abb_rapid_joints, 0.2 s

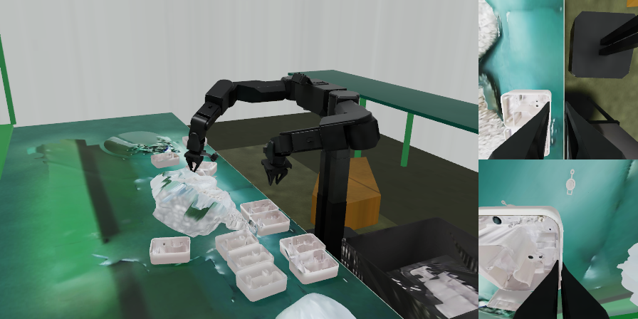R joints -88 7 108 -55 8 72 -9, 563 -82 52, 12 -7 -99, 61 79 2, 2. L joints 90 -67 -105 106 70 -48 -53, 337 276 108, 0 -26 -97, -100 -1 0, 25. Camera 998 1680 765, -33 -88 -34, -94 35 0
T_ROB_R: MoveAbsJ [-88.3,6.6,108.4,-55.1,8.1,72.1,-8.7], vmax, fine, tool0;
T_ROB_R: g_MoveTo 1.9;
T_ROB_L: MoveAbsJ [90.4,-67.3,-105.4,106.1,69.8,-47.6,-53.4], vmax, fine, tool0;
T_ROB_L: g_MoveTo 25.1;

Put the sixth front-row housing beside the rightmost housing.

T_ROB_R: MoveAbsJ [-92.0,7.5,118.7,-57.1,19.6,62.5,-24.2], vmax, fine, tool0;
T_ROB_R: g_MoveTo 0.0;
T_ROB_L: g_MoveTo 25.8;
